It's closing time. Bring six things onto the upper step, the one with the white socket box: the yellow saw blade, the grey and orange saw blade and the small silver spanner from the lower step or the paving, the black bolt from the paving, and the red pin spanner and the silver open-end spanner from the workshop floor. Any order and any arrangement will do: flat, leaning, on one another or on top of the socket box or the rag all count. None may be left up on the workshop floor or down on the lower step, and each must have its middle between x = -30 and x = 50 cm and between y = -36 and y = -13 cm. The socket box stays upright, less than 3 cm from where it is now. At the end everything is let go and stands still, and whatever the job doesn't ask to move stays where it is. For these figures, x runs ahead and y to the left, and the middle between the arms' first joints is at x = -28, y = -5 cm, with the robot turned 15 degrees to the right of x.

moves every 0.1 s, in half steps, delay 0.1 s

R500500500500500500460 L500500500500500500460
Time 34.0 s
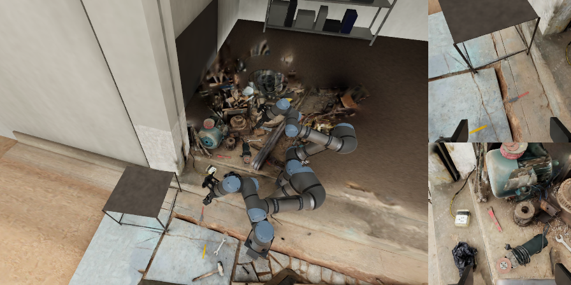C550 R577793540459588525555502584088 L486795395460588525552500585087

R500500500500500500460 L500500500500500500460
R500500500500500500460 L500500500500500500460
hold
R500500500500500500460 L500500500500500500460
R500500500500500500462 L500500500500500500465
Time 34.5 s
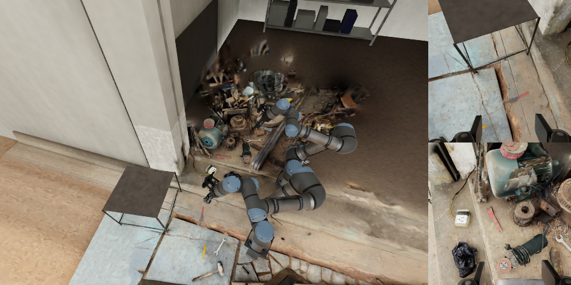C550 R577793540459588525555502584057 L486795395460588525552500585054

R500500500500500500476 L500500500500500500478
R500500500500500500478 L500500500500500500479
R500500500500500500483 L500500500500500500489
R500500500500500500494
hold
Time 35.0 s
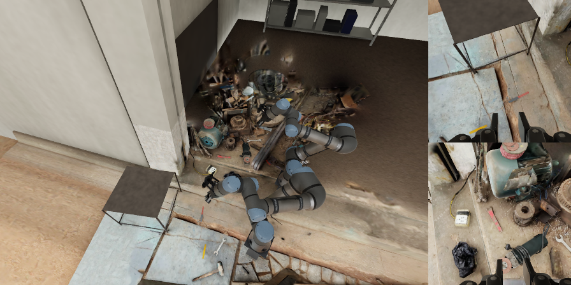C550 R577793540459588525555502584026 L486795395460588525552500585026

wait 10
L493506498
L476522488496506501500
L447548475492512499500
L415584456486520498500
L385622438479528495500
L363664422474536495500
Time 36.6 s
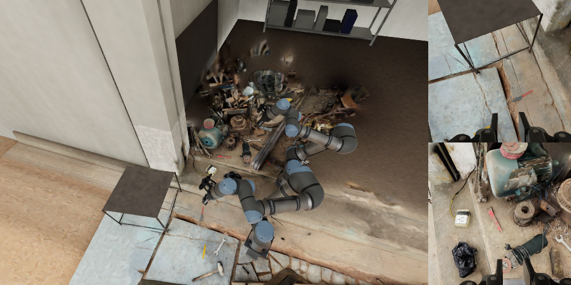C550 R577793540459588525555502584026 L479802392462589523557503582026

L351706409470544493500
L385672426476534495500
L389702420474540495500
L400734415471546491500
L425692431477538492500
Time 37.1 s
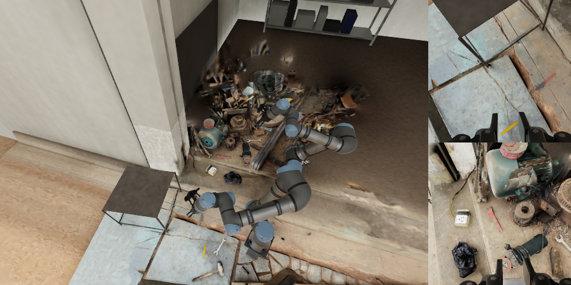C550 R577793540459588525555502584026 L459830379469593518573512568026

L433730425476546491500
L450760422474552489500
L466712438478542491500
L485742436476548488500
L508762437477554485500
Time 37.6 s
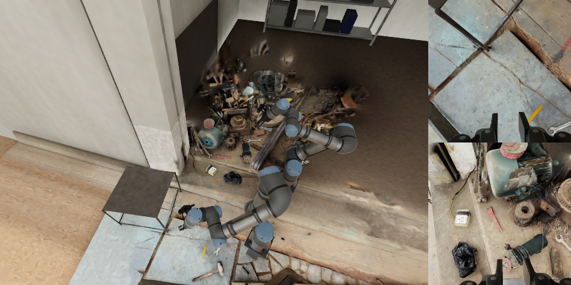C550 R577793540459588525555502584026 L450864369477597512587515546026

L514710452482544489500
L534730452482550486500
L558736457481554484500
L582748459481560481500
L572694469485548486500
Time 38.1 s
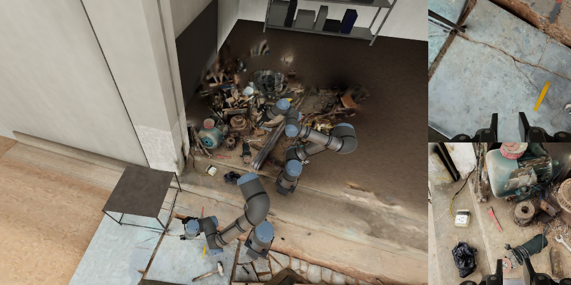C550 R577793540459588525555502584026 L455900361487599506597512520026

L585686474487548485500
L595668480489546486500
L603660484489546486500
L602642490491542484500
L591616492492536486500
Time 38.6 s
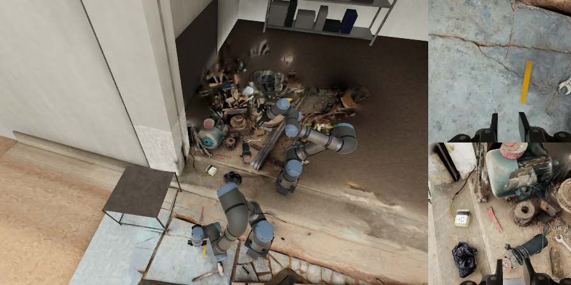C550 R577793540459588525555502584026 L468927358496600502600504494026

L569582496494528489500
L548552497497518492500
L527530500498510497500
L514516499
L507508500
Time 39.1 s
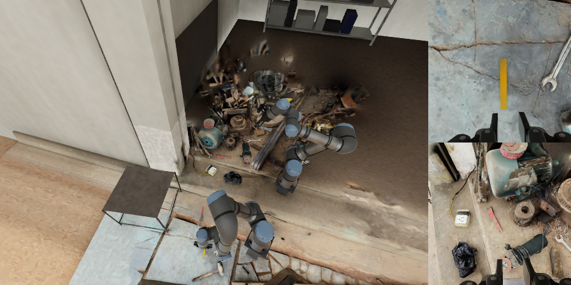C550 R577793540459588525555502584026 L477937357500600500598500483026

L503504498
hold
hold
hold
hold
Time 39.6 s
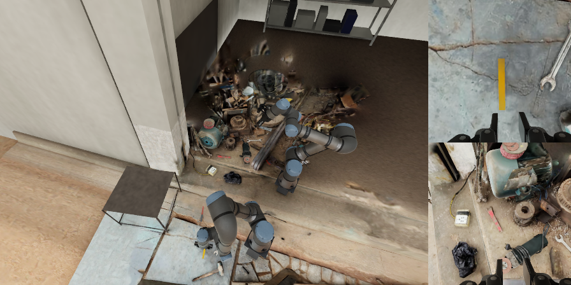C550 R577793540459588525555502584026 L477938357500600500598500482026

hold
L496512501
L490544503
L485590503
L484638509
L491670514
L500676517
L507650517
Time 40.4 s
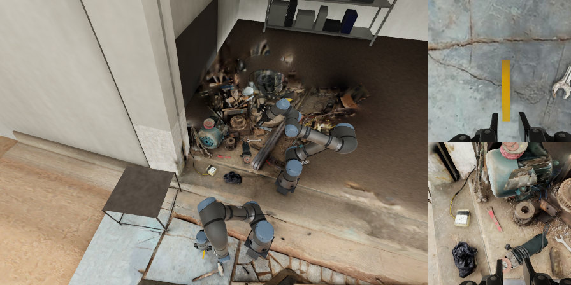C550 R577793540459588525555502584026 L475955358500600500598500482026

L508606514
L507564510
L504534505
L501516504
L500508503
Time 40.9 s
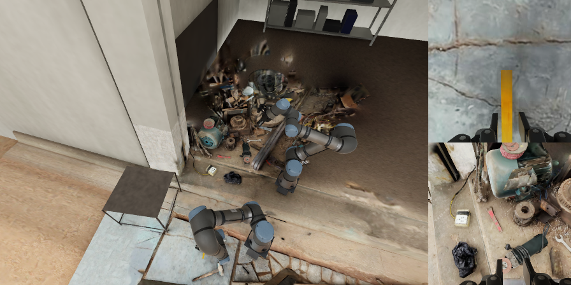C550 R577793540459588525555502584026 L476968359500600500598500482026

hold
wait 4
L500502500
L498506501
L498508501
L500510500
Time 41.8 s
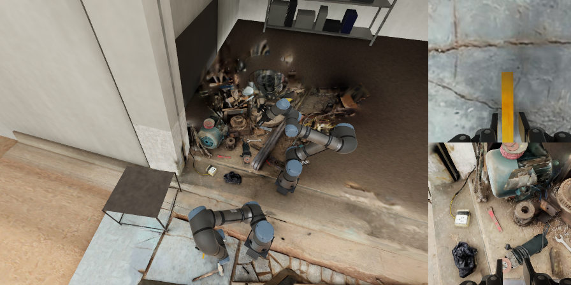C550 R577793540459588525555502584026 L476969360500600500598500482026

L500508500
L500508500
L500506500
L500506500
L500504500
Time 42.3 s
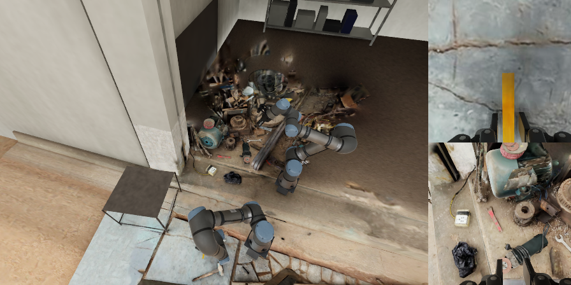C550 R577793540459588525555502584026 L476970360500600500598500482026

hold
L500502500500502500474
L500502500500502500474
L500502500500502500474
hold
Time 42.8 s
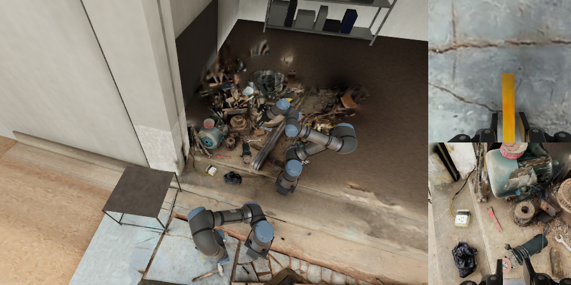C550 R577793540459588525555502584026 L476971360500600500598500482013

L500500500500500500486
L500500500500500500487
L502500499502500499487
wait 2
L500500500
hold
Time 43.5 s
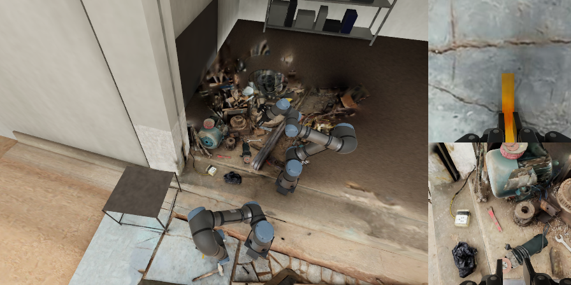C550 R577793540459588525555502584026 L476971360500600500598500481012

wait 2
L500498500
L500496500
L500494500
L500494500
L500486500
L499480498
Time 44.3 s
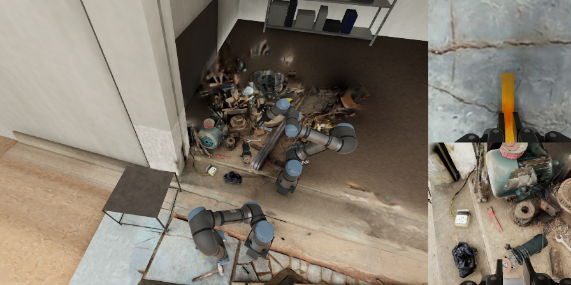C550 R577793540459588525555502584026 L476970360501600500598499481012

L499472498498500501490
L500468497
L502466499
L502466499
L500472500
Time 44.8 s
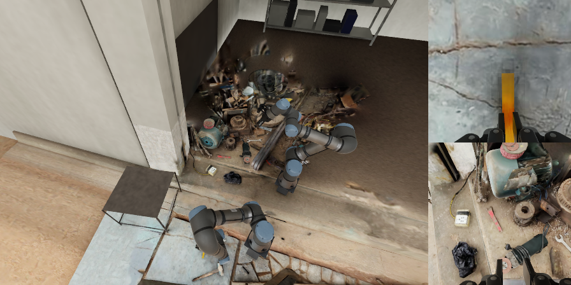C550 R577793540459588525555502584026 L476966360500600500598500481012

L500480500
L500488500
L500492500
L500496500
hold
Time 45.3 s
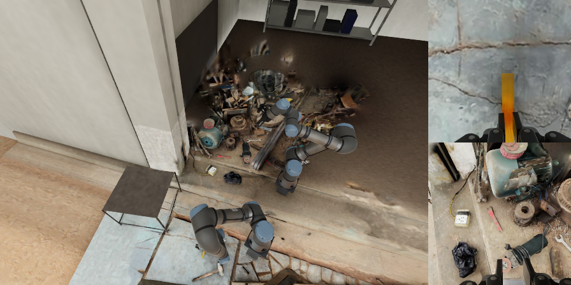C550 R577793540459588525555502584026 L476964360500600500598500481012

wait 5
L492500506500502500490
L472502526500512500490
L441500558500528500490
L407498603500548500490
L376488656500568500490
L356474716500584500490
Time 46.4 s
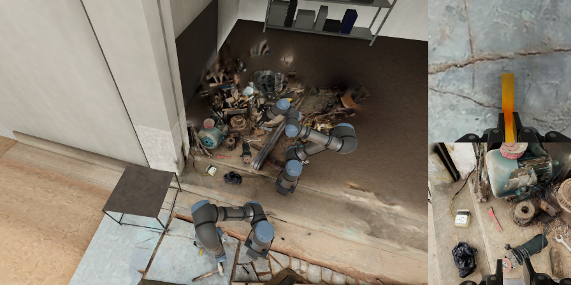C550 R577793540459588525555502584026 L469964368500600500595500468012

L385474684500570500490
L385456732500578500490
L397434782500588500490
L423440736500572500490
L439416791500582500490
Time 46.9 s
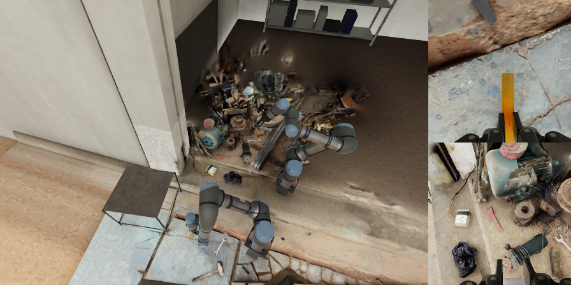C550 R577793540459588525555502584026 L452959398500600500577499436012

L464434721500560500490
L483408773500572500490
L496428710500554500490
L518402763500568500490
L520422702501552502490
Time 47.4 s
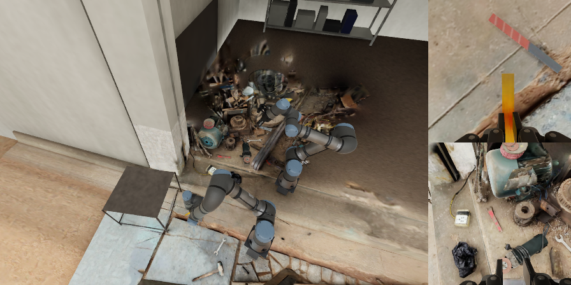C550 R577793540459588525555502584026 L446947439500600499546499411012

L547398746500562500490
L541420686500546500490
L567400719500554500490
L586392725500556500490
L573412680500546500490
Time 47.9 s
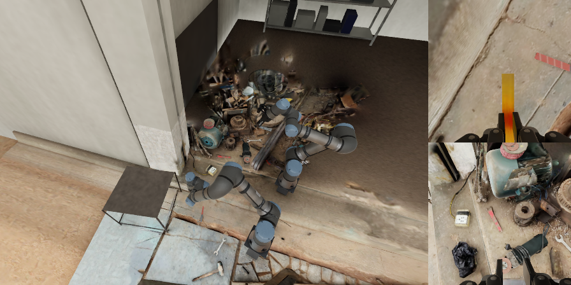C550 R577793540459588525555502584026 L453933472500600499519499402012

L577414665500542500490
L564432624500532500490
L546452586501522502490
L529470553503514500490
L514484529503508500490
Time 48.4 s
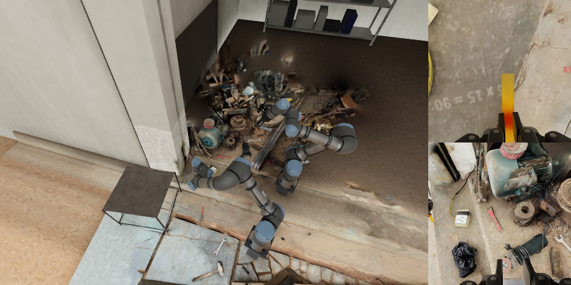C550 R577793540459588525555502584026 L463923492500600499501499400012

L506492515
L502496509
L501496504
hold
hold
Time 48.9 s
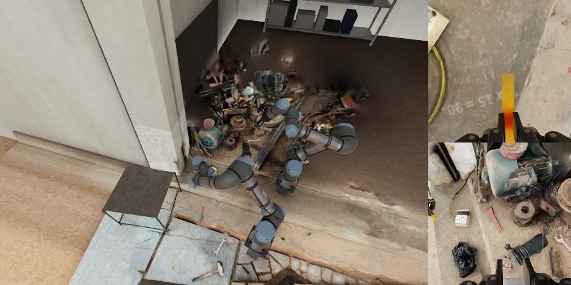C550 R577793540459588525555502584026 L464922494500600500499500400012

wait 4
L499512498
L499522498
L499532498
L500542497
L500536497
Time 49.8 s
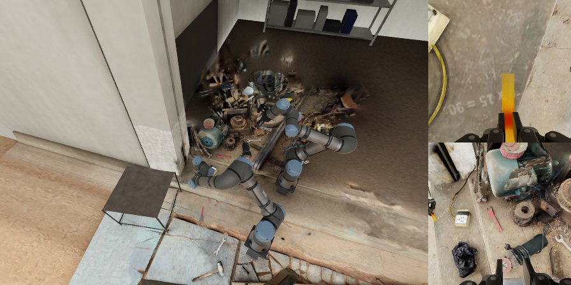C550 R577793540459588525555502584026 L464923494500600501499501400012

L500536497
L500536497
L500532497
L500532497
L500530497
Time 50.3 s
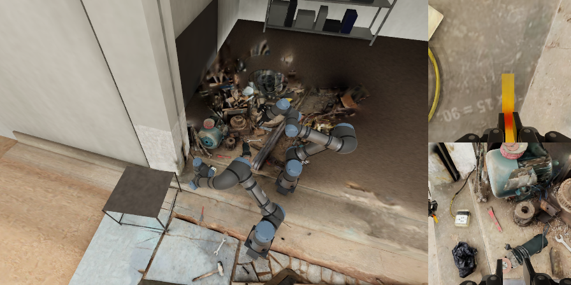C550 R577793540459588525555502584026 L464928494500600501499501400012

L500530497
L500526497
L502522499
L502520499
L502516499497500500514
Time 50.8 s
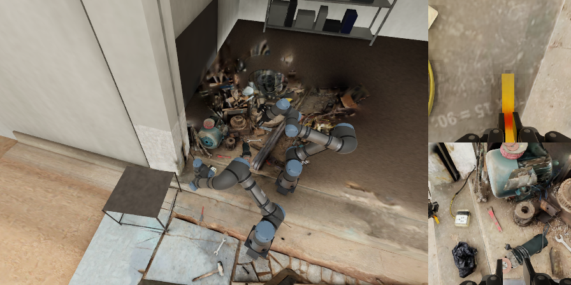C550 R577793540459588525555502584026 L464931494500600501499501400012

L502514499497500500514
L500510497497500500514
L502508499499500498514
L502504499499500498508
L502502499
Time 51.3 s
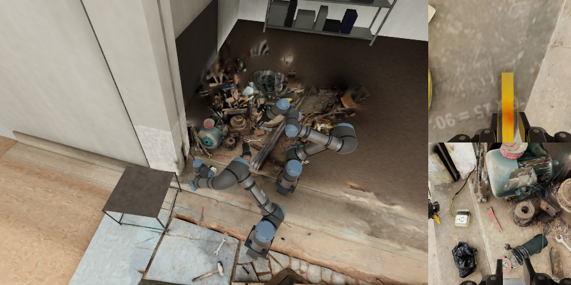C550 R577793540459588525555502584026 L464932494500600500499500400026

L502494499
L502486499
L502476499
L500464500
L500468500
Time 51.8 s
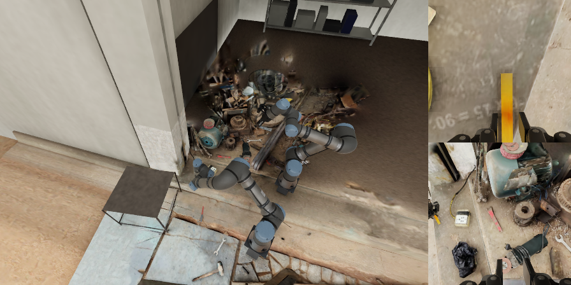C550 R577793540459588525555502584026 L464930494500600499499499400026

L500478500
L502486499
L502494499
L502496499
hold
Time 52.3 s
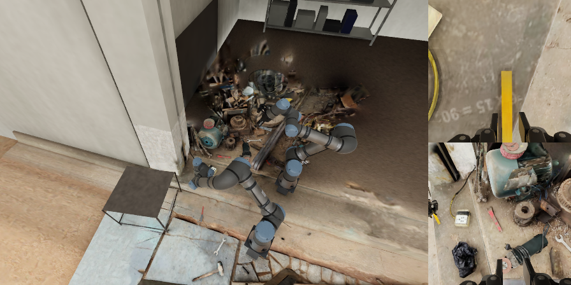C550 R577793540459588525555502584026 L464928494500600500499500400026

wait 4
L499502496500496500500
L497502482500488500500
L493504463500474500500
L486506438501460502500
L486510413501444502500
L486512391501428502500
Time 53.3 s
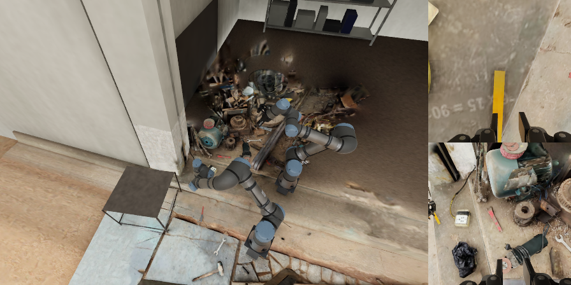C550 R577793540459588525555502584026 L463928489500600500511500401026

L489512371500414500500
L493512356500404500500
L500512346500396500500
L507512338500392500500
L514510338500388500500
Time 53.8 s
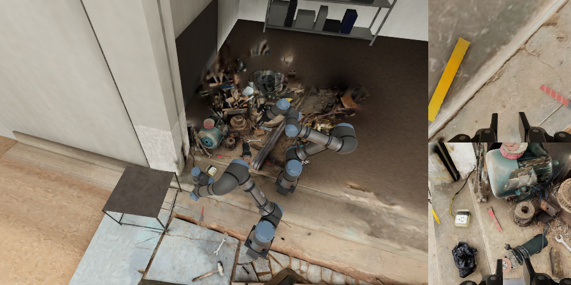C550 R577793540459588525555502584026 L462930468501600500555499417026

L524508341500390500500
L529506347500392500500
L533504359500398500500
L536502374500408500500
L535502392500420500500
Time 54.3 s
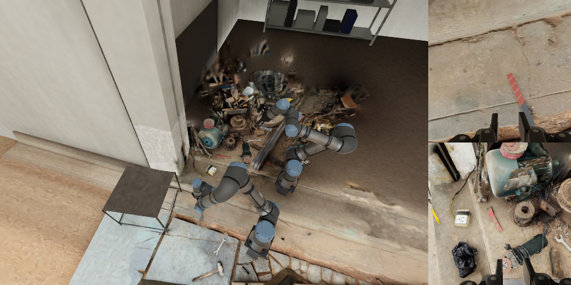C550 R577793540459588525555502584026 L466931445501600500591499459026

L530500413500434500500
L524500438500452500500
L515500459500468500500
L508500477498482501500
L503500488498490501500
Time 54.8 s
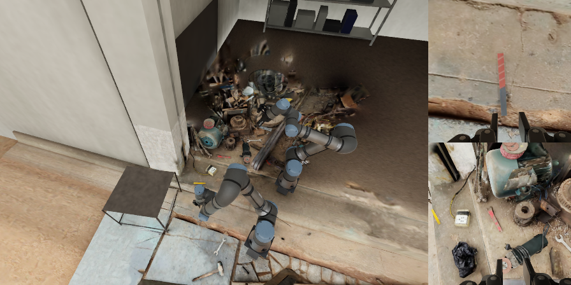C550 R577793540459588525555502584026 L470931434501600500599499486026

L501500494
hold
hold
hold
hold
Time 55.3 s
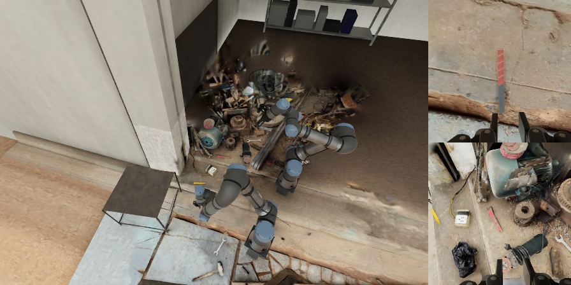C550 R577793540459588525555502584026 L471931434500600499599499488026

hold
L495520504
L489572508
L483642515
L487704517
L498732514
L507710510
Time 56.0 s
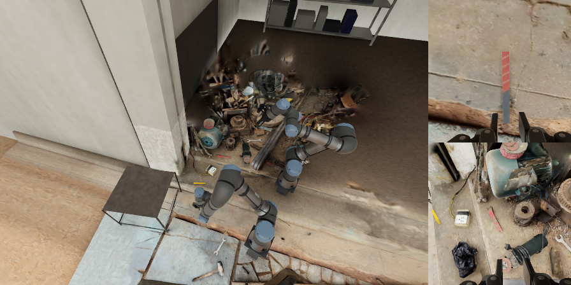C550 R577793540459588525555502584026 L468948435500600499599500488026

L511652504
L511596502
L508552501
L506526501
L503514500
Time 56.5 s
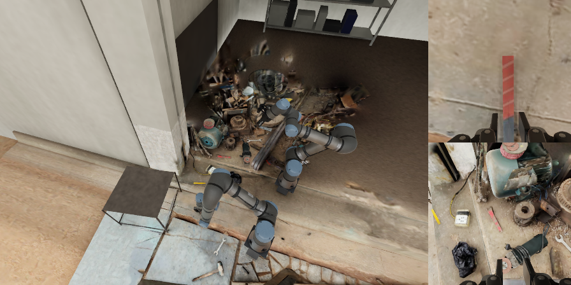C550 R577793540459588525555502584026 L469966436500600499599500488026

L503508500
L501504502
hold
hold
hold
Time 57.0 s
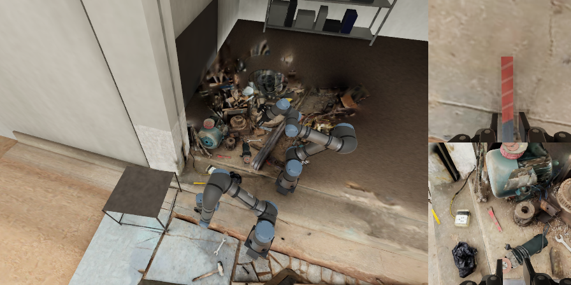C550 R577793540459588525555502584026 L470968436500600499599500488026

hold
L500500500
L498502501
L498504501
L498508501
L500508500
L500508500
L500508500
L500506500
L500506500
hold
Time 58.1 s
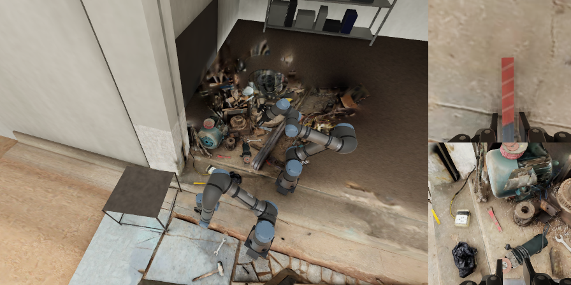C550 R577793540459588525555502584026 L470969436501600499599499488026

L500502500501500502474
L500502500501500502474
L500502500501500502474
hold
L502500499500500500486
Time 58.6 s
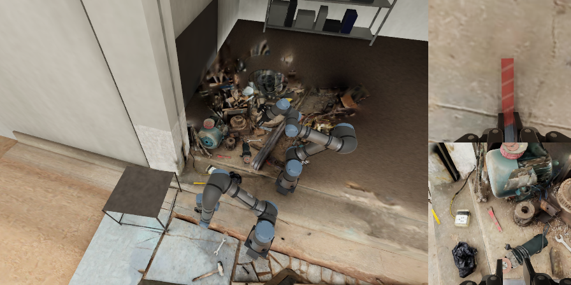C550 R577793540459588525555502584026 L469969436500600500599500488012

L502500499500500500487
L502500499499500498488
L502500499499500498487
hold
hold
hold
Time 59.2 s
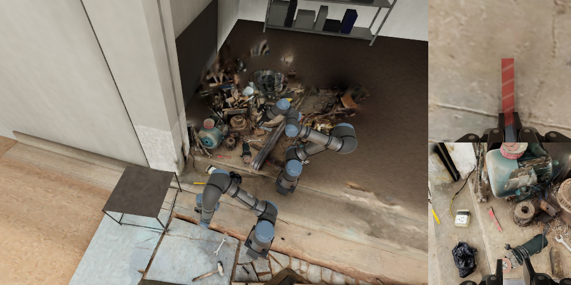C550 R577793540459588525555502584026 L469969436500600500599500488012

hold
L502492499
L502484499
L502476499
L497470500
L496466501
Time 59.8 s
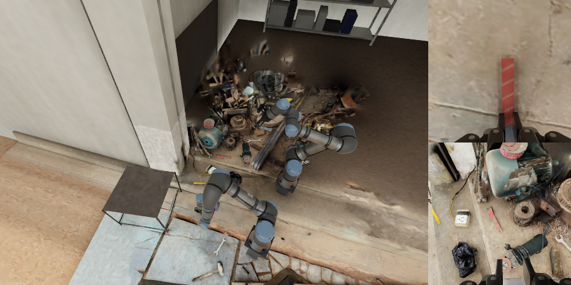C550 R577793540459588525555502584026 L470968436501600499599499488012

L496464501
L496472501
L496478501
L497486500
L497490500
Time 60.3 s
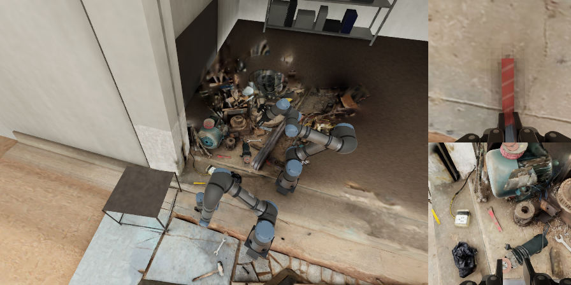C550 R577793540459588525555502584026 L470964436501600499599499488012

L497494500
L496494501
L496496501
hold
hold
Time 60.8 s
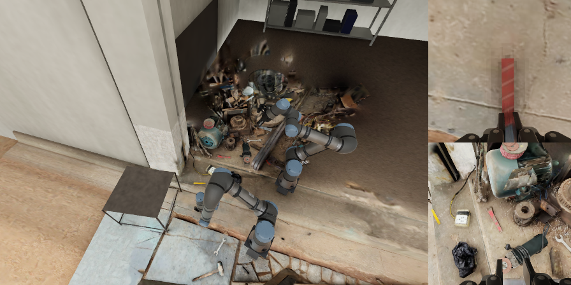C550 R577793540459588525555502584026 L470963436500600499599499488012

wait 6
L500484510502502499490
L498440534502506499490
L496378565502510499490
L502316598500514500490
L514274614500518500490
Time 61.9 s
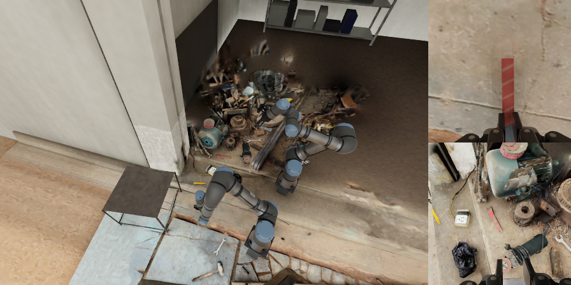C550 R577793540459588525555502584026 L469954441501600500599499485012

L516314593500514500490
L526318583500514500490
L528354561500510500490
L524396542500508500490
L517434527
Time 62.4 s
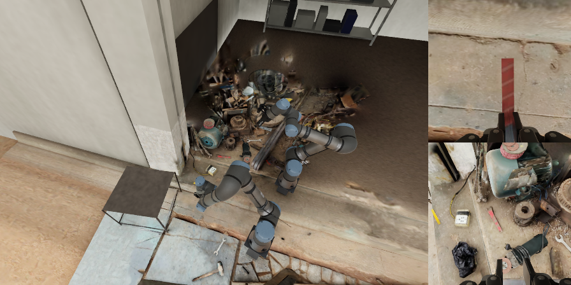C550 R577793540459588525555502584026 L471929453501600500598499479012

L511464514
L506482508
L504492505
L502496503
hold
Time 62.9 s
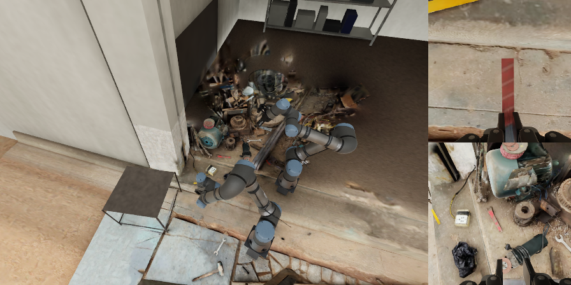C550 R577793540459588525555502584026 L473922456501600500597499477012

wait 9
L509504526500504500490
L533512592500514500490
L575524679500528500490
L624536749500538500490
L611532714500534500490
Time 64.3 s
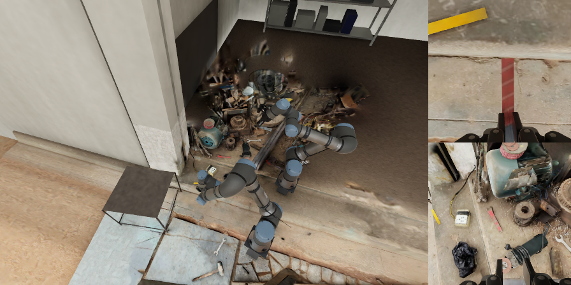C550 R577793540459588525555502584026 L478924469501600500596499470012

L634534719500534500490
L623528677500528500490
L595520629500522500490
L563512582500514500490
L536506545500508500490
